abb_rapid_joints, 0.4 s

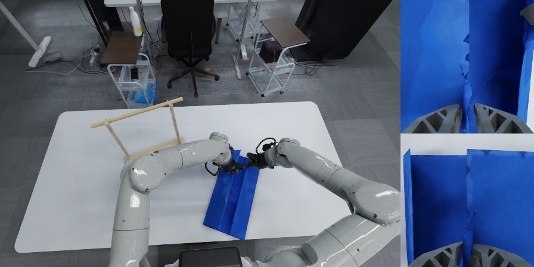R joints -149 30 119 -99 166 32 -22, 416 -246 87, 16 38 -91, -35 -84 -42, 9. L joints 169 93 -143 -70 -175 40 26, 379 -163 87, -16 -38 -91, -34 -84 41, 9. Camera 102 16 1033, 47 -3 -88, -6 -100 0
T_ROB_R: MoveAbsJ [-149.4,30.1,118.7,-98.5,165.7,32.1,-21.7], vmax, fine, tool0;
T_ROB_R: g_MoveTo 8.8;
T_ROB_L: MoveAbsJ [168.9,93.1,-143.1,-70.0,-175.3,40.3,25.5], vmax, fine, tool0;
T_ROB_L: g_MoveTo 9.0;

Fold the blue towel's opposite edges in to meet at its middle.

T_ROB_R: MoveAbsJ [-152.9,32.3,119.5,-97.3,165.5,30.3,-19.7], vmax, fine, tool0;
T_ROB_R: g_MoveTo 0.0;
T_ROB_L: MoveAbsJ [171.0,94.4,-142.7,-68.9,-173.7,38.8,24.5], vmax, fine, tool0;
T_ROB_L: g_MoveTo 0.0;
